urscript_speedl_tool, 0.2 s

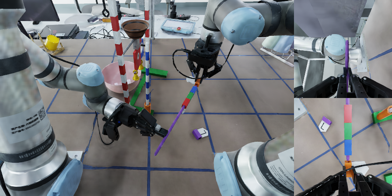R 207 427 500, 0 100 0, -85 0 52, 17. L 45 445 263, 86 -1 -51, 0 100 0, 7. Camera 579, -1 73 68, 100 2 0

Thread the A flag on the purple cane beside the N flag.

speedl(in_tool([0.076, 0.000, 0.000, 0.00, 0.00, 0.00]), a=5) # right
rq_move(255) # right
speedl(in_tool([0.000, 0.000, 0.000, 0.00, 0.00, 0.00]), a=5) # left
rq_move(255) # left
